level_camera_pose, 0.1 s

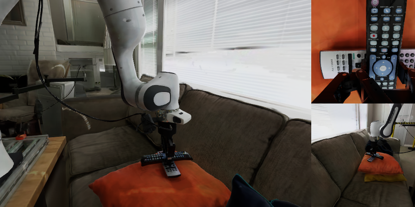R 54 400 592, 2 100 -5, -18 5 98, 49. Camera 622, 0 27 96, 100 -2 0
R514600398502600495482505598049

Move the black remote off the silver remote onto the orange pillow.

R513599398502600496482504598010
